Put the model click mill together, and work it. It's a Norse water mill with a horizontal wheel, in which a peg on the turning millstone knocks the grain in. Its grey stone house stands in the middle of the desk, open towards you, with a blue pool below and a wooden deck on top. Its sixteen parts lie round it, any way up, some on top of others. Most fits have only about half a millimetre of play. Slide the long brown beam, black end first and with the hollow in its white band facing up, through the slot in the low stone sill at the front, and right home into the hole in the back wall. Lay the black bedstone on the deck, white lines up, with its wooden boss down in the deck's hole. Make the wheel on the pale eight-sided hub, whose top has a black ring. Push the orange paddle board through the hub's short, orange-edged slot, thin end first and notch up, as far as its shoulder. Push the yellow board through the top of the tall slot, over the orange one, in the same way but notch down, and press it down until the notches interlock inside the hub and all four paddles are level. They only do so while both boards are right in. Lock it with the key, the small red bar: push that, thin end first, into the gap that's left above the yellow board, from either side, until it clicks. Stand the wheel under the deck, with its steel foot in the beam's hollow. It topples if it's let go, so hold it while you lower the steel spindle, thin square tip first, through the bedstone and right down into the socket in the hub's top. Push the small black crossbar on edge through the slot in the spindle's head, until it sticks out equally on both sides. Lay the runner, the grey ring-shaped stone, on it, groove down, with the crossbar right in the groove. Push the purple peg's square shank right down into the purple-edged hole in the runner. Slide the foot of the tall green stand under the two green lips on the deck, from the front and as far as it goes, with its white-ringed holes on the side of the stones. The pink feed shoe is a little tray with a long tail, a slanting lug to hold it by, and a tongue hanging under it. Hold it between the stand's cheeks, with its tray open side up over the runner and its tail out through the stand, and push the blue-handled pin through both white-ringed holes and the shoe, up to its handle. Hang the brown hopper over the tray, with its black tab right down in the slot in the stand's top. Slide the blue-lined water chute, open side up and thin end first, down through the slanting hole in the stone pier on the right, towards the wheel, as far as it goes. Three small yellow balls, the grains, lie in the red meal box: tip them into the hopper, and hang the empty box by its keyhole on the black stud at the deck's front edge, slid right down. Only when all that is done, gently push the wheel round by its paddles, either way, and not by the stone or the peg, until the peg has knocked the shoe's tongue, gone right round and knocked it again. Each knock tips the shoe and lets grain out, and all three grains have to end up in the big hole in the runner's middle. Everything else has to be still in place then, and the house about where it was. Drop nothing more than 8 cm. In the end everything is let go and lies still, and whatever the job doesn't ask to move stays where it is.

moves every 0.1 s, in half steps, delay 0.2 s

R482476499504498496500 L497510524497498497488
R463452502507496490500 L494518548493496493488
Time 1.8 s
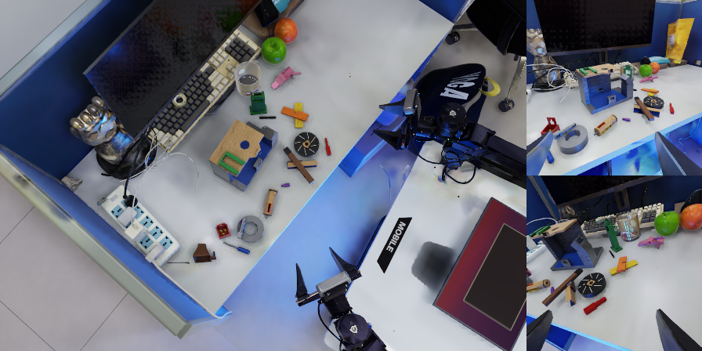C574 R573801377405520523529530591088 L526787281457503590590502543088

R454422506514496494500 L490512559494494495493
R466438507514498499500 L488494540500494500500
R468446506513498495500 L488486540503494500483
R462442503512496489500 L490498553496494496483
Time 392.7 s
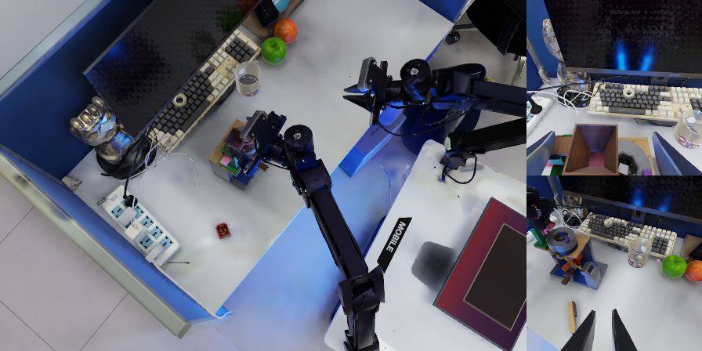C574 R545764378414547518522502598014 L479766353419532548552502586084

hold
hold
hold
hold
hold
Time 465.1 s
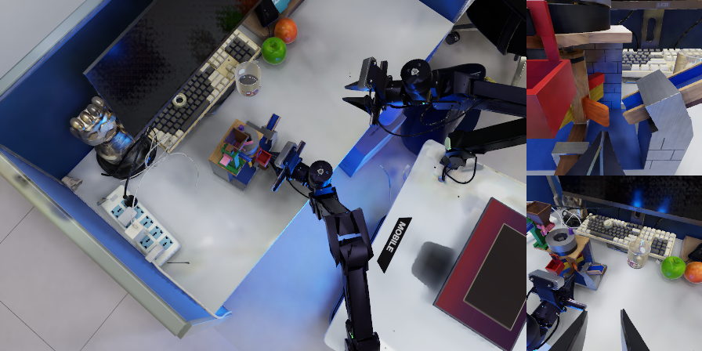C574 R545764378413546519522501598028 L495819358415510552552500585000

L514498491
L512498492
L510498495
L506498500
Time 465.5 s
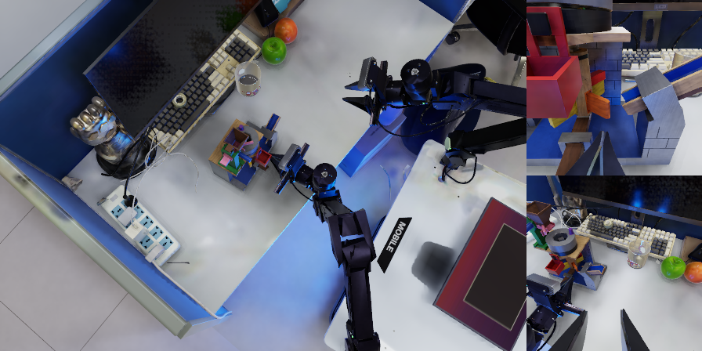C574 R545764378413546519522501598028 L498819357415509552553500585000

hold
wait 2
L485498475
L466500451499500501500
L462498449
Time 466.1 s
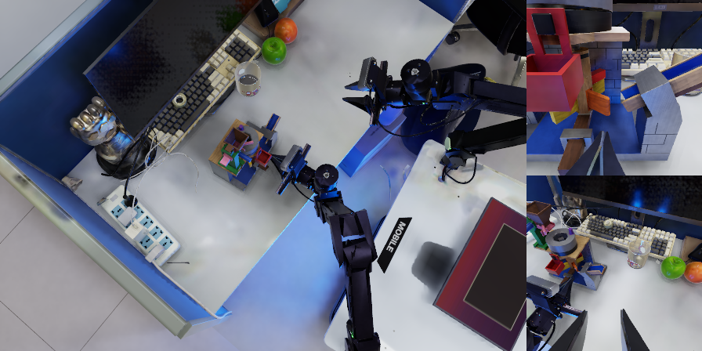C574 R545764378413546519522501598028 L499819355415509552553500585000

L459498452
L459498452
L470498467
L466498490
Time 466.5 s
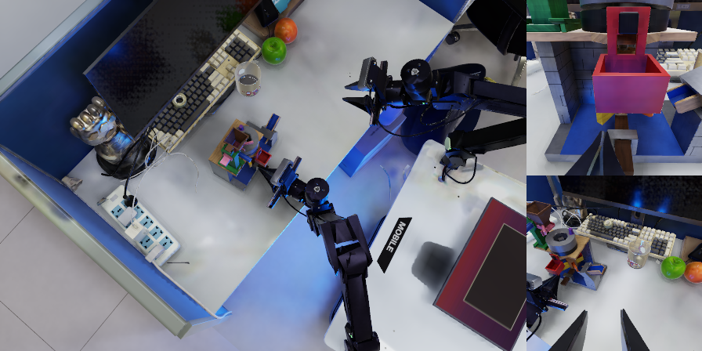C574 R545764378413546519522501598028 L491819345415509551551500586000

L462500509
L470504521
L481514526494502500500
L503516532493502499500
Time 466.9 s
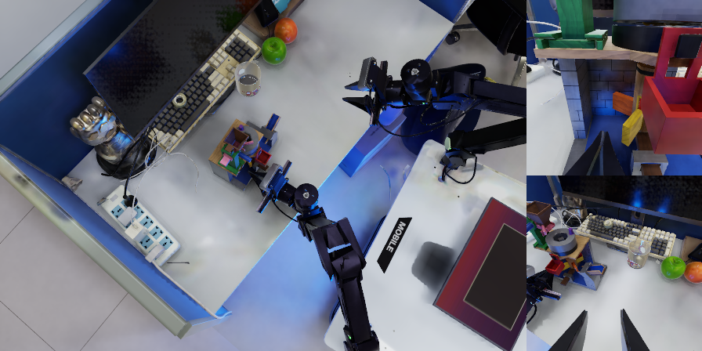C574 R545764378413546519522501598028 L484816343414507551551498586000

L513514533493502499500
L516514530
L516514530496502499500
L515514528
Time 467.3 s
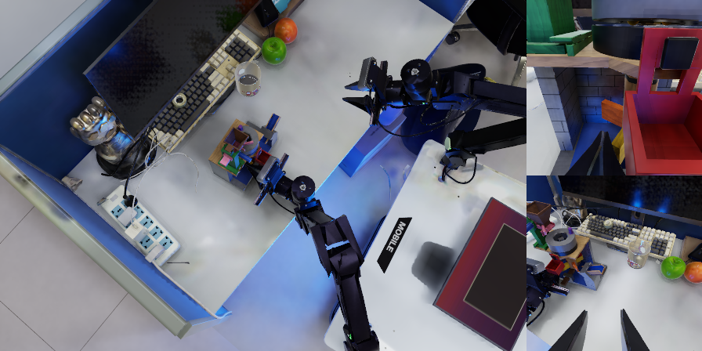C574 R545764378413546519522501598028 L483817349415508551551499586000

L517514526
L517514526
L518514527
L520514526
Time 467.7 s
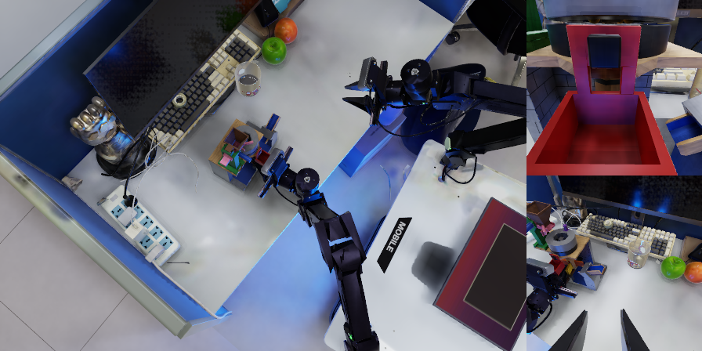C574 R545764378413546519522501598028 L486817354415507552552499585000

L521514524
L523512516
L527512509
L532512489
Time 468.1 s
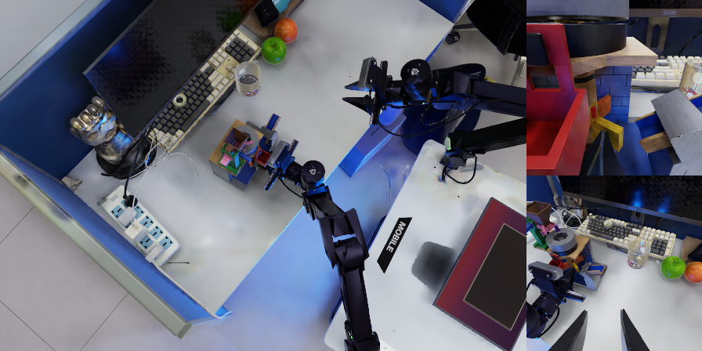C574 R545764378413546519522501598028 L490817359415508552552499585000

L533512470
L507504450
L484494437
L479494451
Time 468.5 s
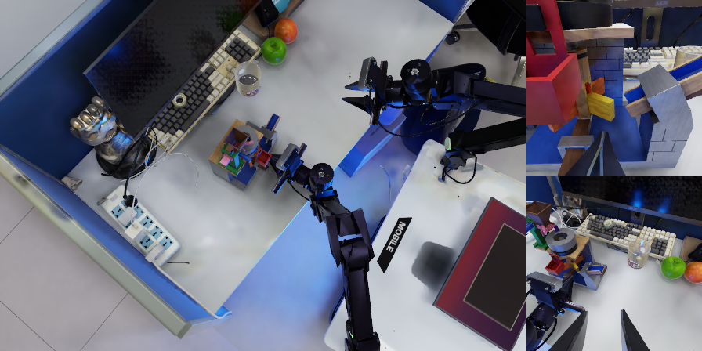C574 R545764378413546519522501598028 L496819356416510553553502585000

L470496459
L462498455
L469498466
L464500489
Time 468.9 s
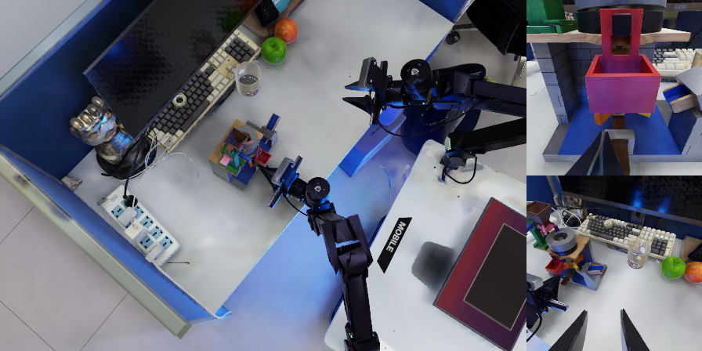C574 R545764378413546519522501598028 L492819346415509552552501586000

L462502512
L470504524
L483514525493502499500
L503516532493502499500
